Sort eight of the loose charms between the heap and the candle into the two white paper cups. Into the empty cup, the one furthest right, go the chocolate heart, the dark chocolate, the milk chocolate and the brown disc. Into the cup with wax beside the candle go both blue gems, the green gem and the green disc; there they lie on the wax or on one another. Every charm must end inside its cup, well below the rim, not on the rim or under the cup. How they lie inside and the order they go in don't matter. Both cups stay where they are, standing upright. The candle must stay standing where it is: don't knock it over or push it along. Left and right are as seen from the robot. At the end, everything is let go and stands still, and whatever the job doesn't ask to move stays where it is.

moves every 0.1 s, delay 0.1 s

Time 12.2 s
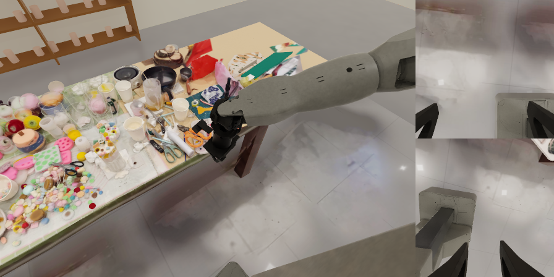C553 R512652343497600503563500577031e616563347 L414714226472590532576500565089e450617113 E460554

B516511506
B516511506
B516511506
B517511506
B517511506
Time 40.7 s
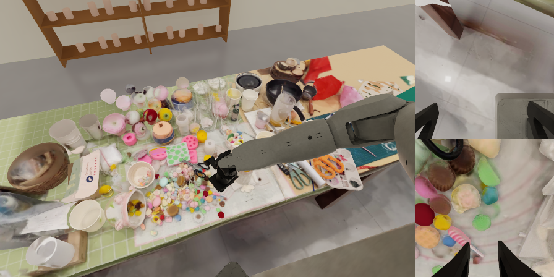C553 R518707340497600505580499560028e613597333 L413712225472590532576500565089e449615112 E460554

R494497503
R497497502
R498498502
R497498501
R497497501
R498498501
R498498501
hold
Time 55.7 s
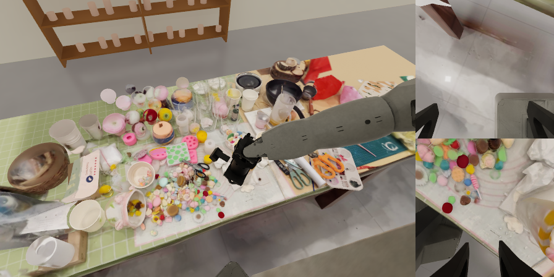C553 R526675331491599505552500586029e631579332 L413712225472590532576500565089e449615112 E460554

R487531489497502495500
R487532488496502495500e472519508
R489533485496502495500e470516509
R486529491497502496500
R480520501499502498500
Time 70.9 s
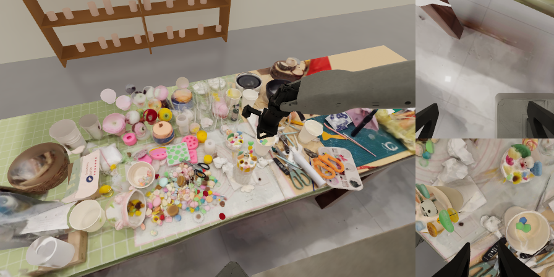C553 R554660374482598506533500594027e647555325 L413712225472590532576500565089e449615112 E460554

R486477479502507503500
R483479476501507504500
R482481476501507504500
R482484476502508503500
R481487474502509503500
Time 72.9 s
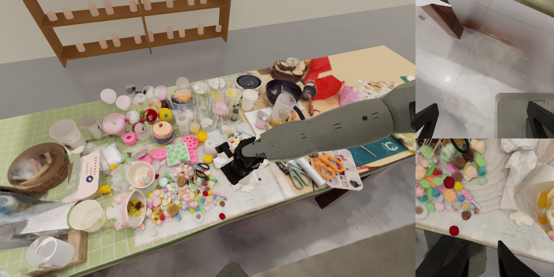C553 R525675333490599513582501557027e630580331 L413712225472590532576500565089e449615112 E460554

R491533487495506497500
R489530490497506497500
R486527493497506498500
R487526492497505498500
R488524494498504499500
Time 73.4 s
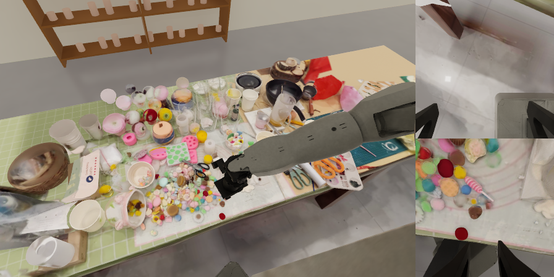C553 R522692326497600506588500547027e621589334 L413712225472590532576500565089e449615112 E460554

R494520492498503499500
R498516495
R501515496
R502514497
R501512497
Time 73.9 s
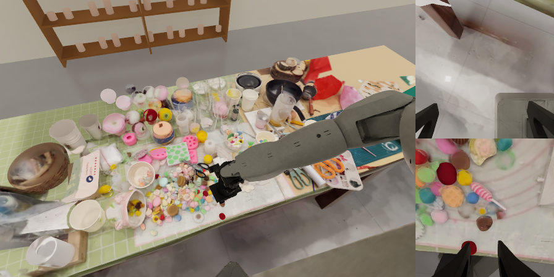C553 R519700325498600505590500544027e615595334 L413712225472590532576500565089e449615112 E460554

R501508497
R501507497
R502508498e494499503
R502509498e494499503
R500507500
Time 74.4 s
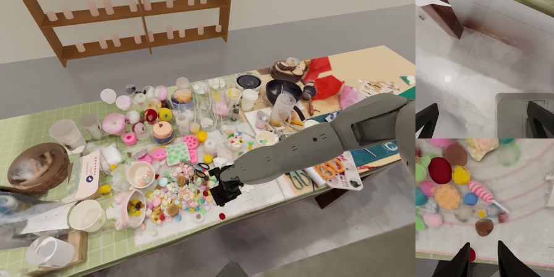C553 R520705323498600504590500544027e614596333 L413712225472590532576500565089e449615112 E460554

R495501504
R497499502
hold
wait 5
R500506499499501499507
R500511497499501499507
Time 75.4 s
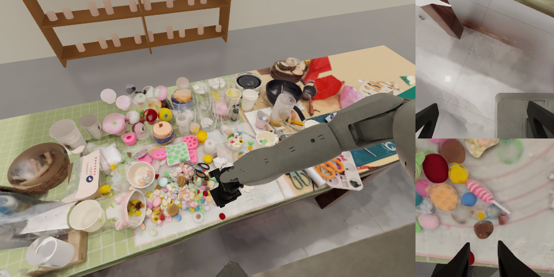C553 R520706324498600504590500544029e613597334 L413712225472590532576500565089e449615112 E460554

R500509496
R500508496
R502510497
R503511497
R503510496
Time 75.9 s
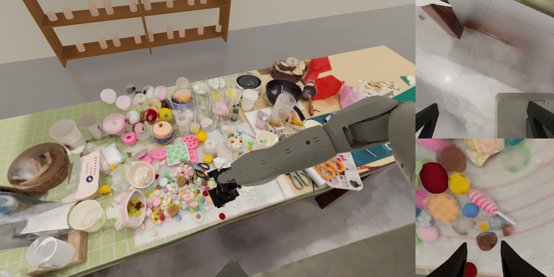C553 R518710325498600504590500543033e611599333 L413712225472590532576500565089e449615112 E460554

R503507496
R502507496
R502508497
R503508496
R503505496
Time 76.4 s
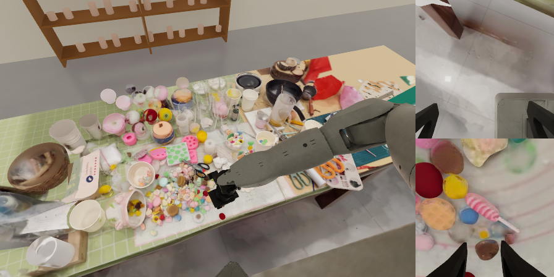C553 R518713325498600504590500543033e610600333 L413712225472590532576500565089e449615112 E460554

R503502496
R503501497
R503501497
R502501497
R502501498
R502500498
R502500498
R502500499
R502501499
hold
R501500499499500500492
R501500499499500500492
R502500500500500499485
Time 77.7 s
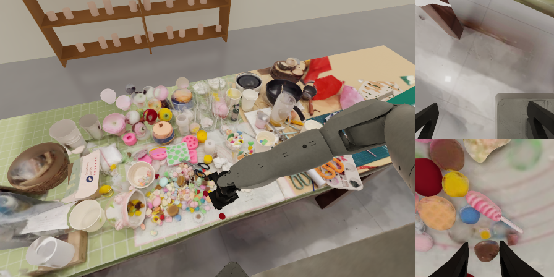C553 R518714324498600504590500543031e609601333 L413712225472590532576500565089e449615112 E460554

R502500500500500499485
R502500501500500499486
R502500501500500499492
R502500500500500499492
R502499500500500499492
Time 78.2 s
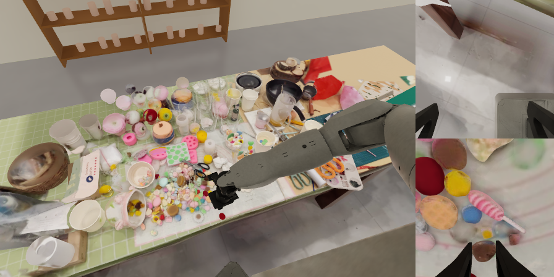C553 R518714324498600503590501543023e609601333 L413712225472590532576500565089e449615112 E460554

R501500500
hold
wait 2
R501487500
R501474501
R496454502502497503490
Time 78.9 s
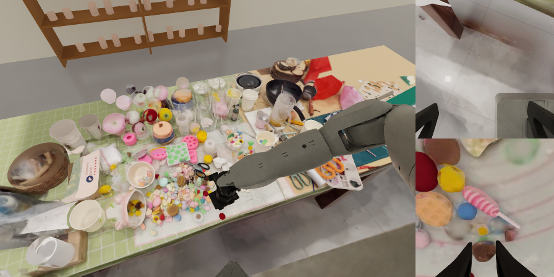C553 R520713322501600502590498543023e610599333 L413712225472590532576500565089e449615112 E460554

R491439507505494506490
R488431510508491509490
R489430510509490509490
R493431506508490508490
R492430507508489509490
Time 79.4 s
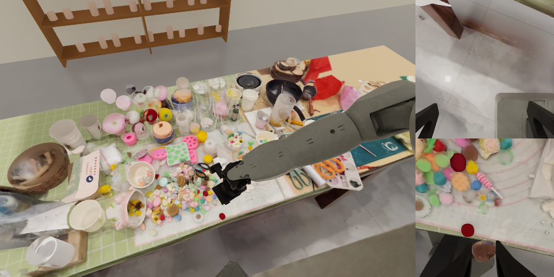C553 R521688322494599510584499555023e620586335 L413712225472590532576500565089e449615112 E460554

R495426514509489509490
R503428517509491508490
R513445522507495506490
R518457522505497505490
R521469523503499504490
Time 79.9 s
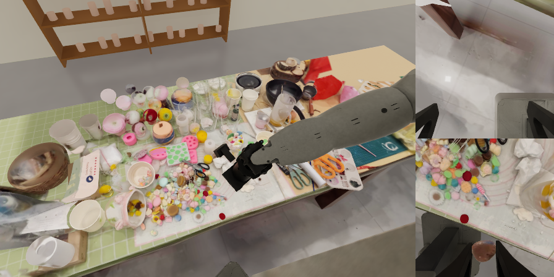C553 R525660327483597519574499567023e633569333 L413712225472590532576500565089e449615112 E460554

R522476524502501503490
R523482524502502503490
R523485525502503502490
R525489525501503501490
R523491526500503502490
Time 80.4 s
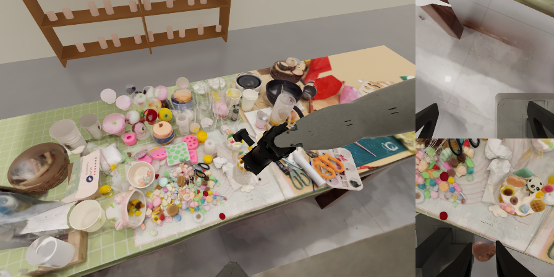C553 R539654337483596520576499565023e646556325 L413712225472590532576500565089e449615112 E460554

R524492526501503502490
R524493527501503501490
R524494525501503501490
R524495525501503501490
R524495524500502501490
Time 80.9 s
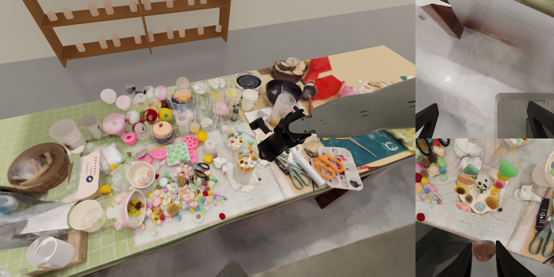C553 R553655348485597520579500561023e654549318 L413712225472590532576500565089e449615112 E460554

R524496524
R524497525500501501490
R525499524500502500490e504485495
R524499524e502486496
R526502522499500500490
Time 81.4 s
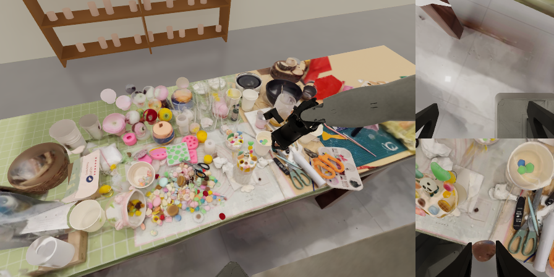C553 R566655360486597520581500559023e657543313 L413712225472590532576500565089e449615112 E460554

R532505521
R527503522499500500490
R522501522499500501490
R523502523499500500490
R523502522
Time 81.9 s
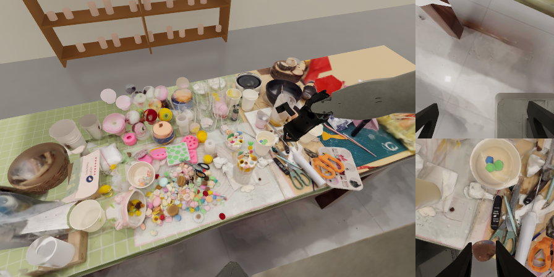C553 R582659371489598517581500558023e658540312 L413712225472590532576500565089e449615112 E460554

R523503523499499500490
R523503522
R523503523499500500490
R522503522e496497506
R520503523499499501490e495498508
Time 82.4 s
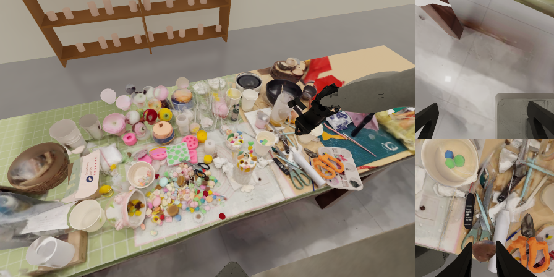C553 R597663381492599514582499557023e658540312 L413712225472590532576500565089e449615112 E460554

R522505522499499500490
R525507522499499499490
R521506520
R518505521498499501490
R519505522
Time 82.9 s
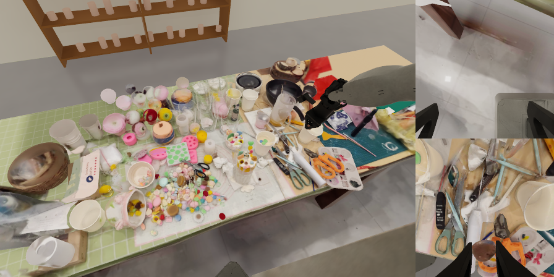C553 R612666392493599512581499558023e656541315 L413712225472590532576500565089e449615112 E460554

R519505523499499501490
R518505523499499501490
R516506522
R505504514
R502505512500499501490
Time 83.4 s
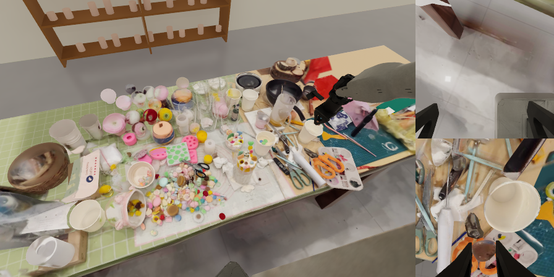C553 R626670402496600509582498558023e654546318 L413712225472590532576500565089e449615112 E460554

R501506512
R503507513
R499504510
R497504508
R495504507500499502490
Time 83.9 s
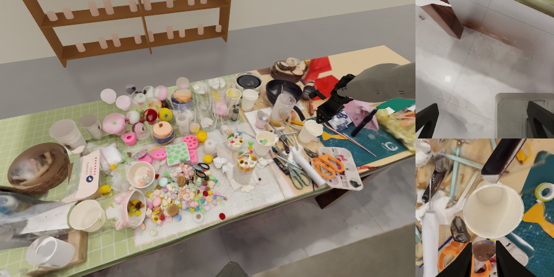C553 R631674406496600509582498558023e652550320 L413712225472590532576500565089e449615112 E460554

R494504506
R493503505499498503490
R493503505500498503490
R495503506
R493503504
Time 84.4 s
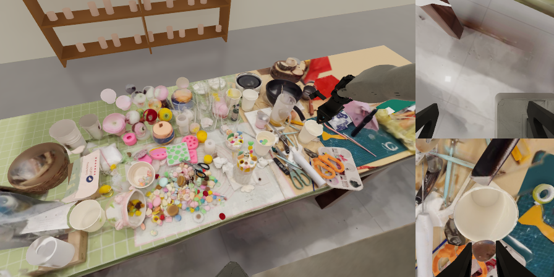C553 R634676408496600508582499558023e650553321 L413712225472590532576500565089e449615112 E460554

R491501503
R490499502
R489497502
R490497503
R490497503
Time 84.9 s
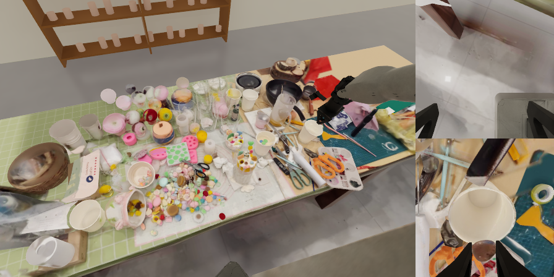C553 R634677408496600508582498558023e650554322 L413712225472590532576500565089e449615112 E460554

R492498502
R494498501
R496498501
R498498501
hold
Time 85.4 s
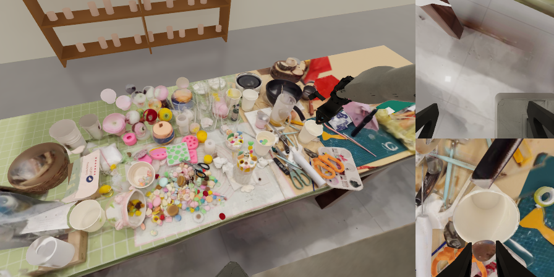C553 R633678408495600508581500558023e650554322 L413712225472590532576500565089e449615112 E460554

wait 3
R500508502
R500518503499500499490
R499529503
R496533500
R498524497
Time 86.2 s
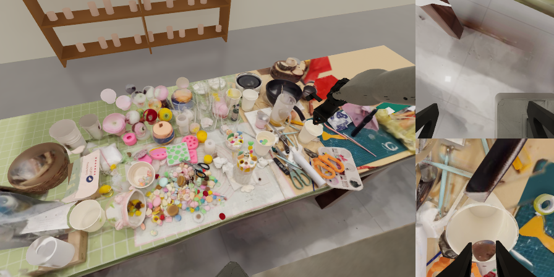C553 R632683411495599509581499559023e647559324 L413712225472590532576500565089e449615112 E460554

R500520497
R503517500
R504516501
R502515499
R501514497
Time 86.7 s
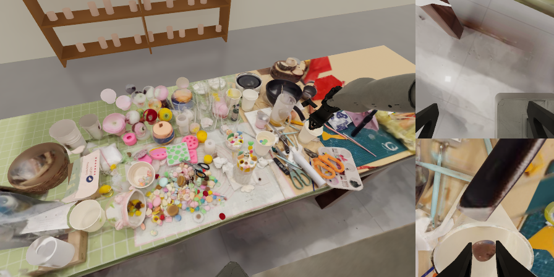C553 R632692412495600508581500559023e643566326 L413712225472590532576500565089e449615112 E460554

R500512497
R502509498
R503508499
R503509498
R502509497
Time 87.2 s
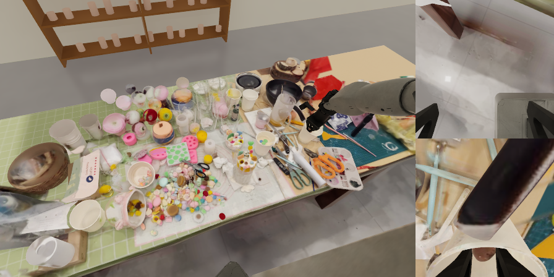C553 R631697412495600508581500559023e641570327 L413712225472590532576500565089e449615112 E460554

R501506497
R502503497
R503501498
R504500498
R504500498
R503501498
R503501498
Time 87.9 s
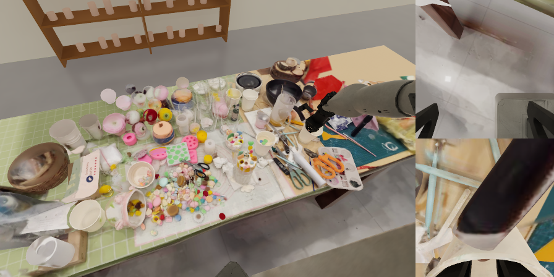C553 R630699412495600508581500559023e640572328 L413712225472590532576500565089e449615112 E460554

R502500499
hold
hold
hold
R500499500500500500514
hold
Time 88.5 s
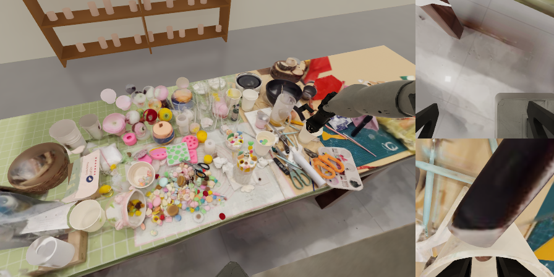C553 R631699411495600507581500559024e640572328 L413712225472590532576500565089e449615112 E460554

hold
R500499500500500500493
R500499500500500500493
R500499500500500500495
hold
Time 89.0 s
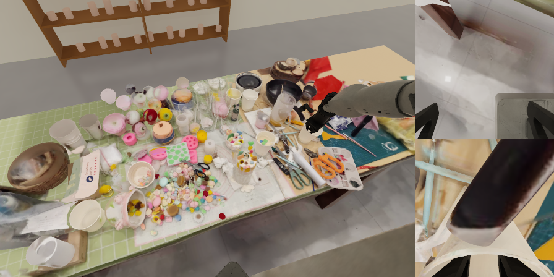C553 R631699411495600507581500559027e640571327 L413712225472590532576500565089e449615112 E460554

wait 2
R500487500
R500474500
R501455500
R502440504
R493447500503500500500
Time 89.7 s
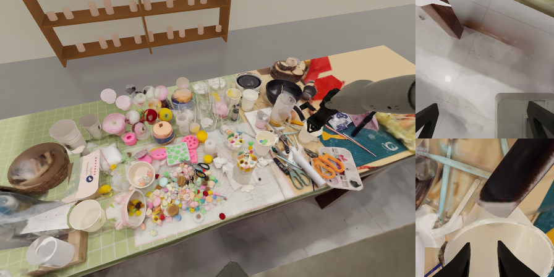C553 R630690408495600505580501559027e644565326 L413712225472590532576500565089e449615112 E460554

R484463493503499501500
R473481483501497502500
R467490478500496502500
R468489480501497502500
R470486482501497502500
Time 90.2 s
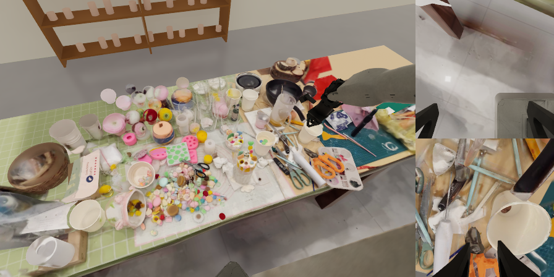C553 R619677403493599509578500562027e651552321 L413712225472590532576500565089e449615112 E460554

R474484484501497501500
R474485484502498501500
R471485484502497502500
R469486483501497502500
R470486484502497502500
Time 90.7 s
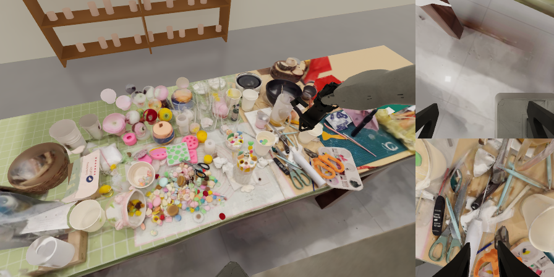C553 R606672393491599510575500566027e654546318 L413712225472590532576500565089e449615112 E460554

R470486484502497502500
R471486483501497502500
R471485484501497502500e500489500
R470485485502497502500e499489501
R471488479502497501500
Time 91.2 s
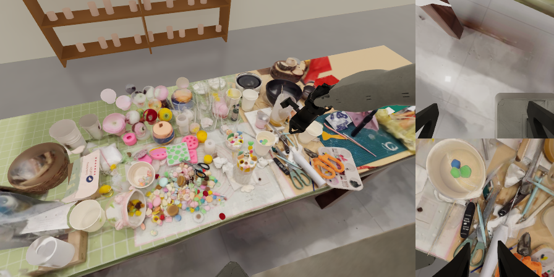C553 R591665386487598513572501570027e655543317 L413712225472590532576500565089e449615112 E460554

R474493472500497501500
R475493475499497501500
R472489482501497501500
R471487483502497501500
R469486483502496502500
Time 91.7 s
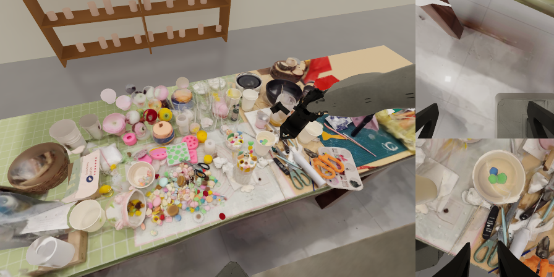C553 R578662375485598514568500573027e655541317 L413712225472590532576500565089e449615112 E460554

R469487482501496502500
R469488483501496502500
R468488483501496502500
R466490481501496502500
R467491480501495502500
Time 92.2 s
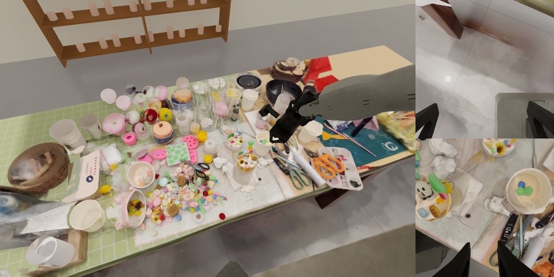C553 R564656366482597516564500577027e654542318 L413712225472590532576500565089e449615112 E460554

R467492480501494502500
R467492481501494502500
R466493481500494502500
R466493481500494502500
R466494481501494502500
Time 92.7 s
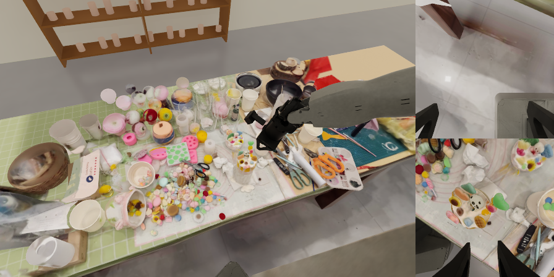C553 R551654357479597515557500582027e652547320 L413712225472590532576500565089e449615112 E460554

R466495480501493502500
R466496479500492501500
R466496480500492501500
R465497481500492502500
R465498480500492502500
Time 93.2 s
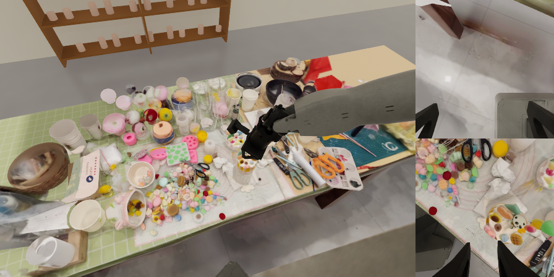C553 R534653346475596513547500588027e646557326 L413712225472590532576500565089e449615112 E460554

R466501480501492501500
R466503480501491501500
R467509481500490500500e479535508
R469513482499490499500e477537508
R474524481499489496500e474537508
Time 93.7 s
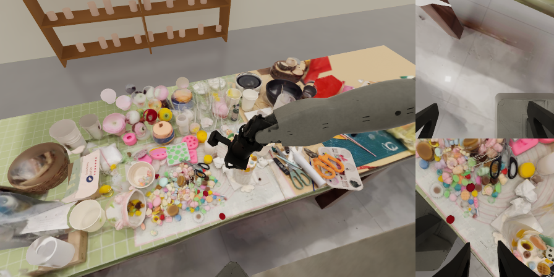C553 R521654338473596511535500594027e638568330 L413712225472590532576500565089e449615112 E460554

R478533478497489495500
R482531484497491495500
R484527496500492495500
R488529505501492494500e468499521
R489535506501491493500e464500522
